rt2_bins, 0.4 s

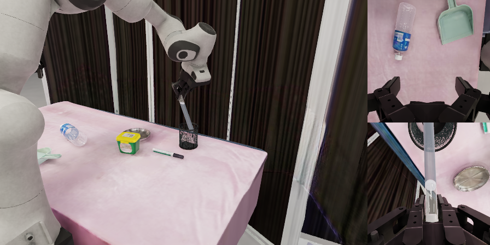R 694 -239 213, 21 48 -85, -92 39 0, 18. L 321 263 295, -4 0 -100, -100 -4 4, 85. Camera -195 -852 521, 77 52 -37, 56 -83 0

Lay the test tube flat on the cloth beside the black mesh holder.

0 94 150 153 98 141 128 254 128 128 128 128 128 128 0
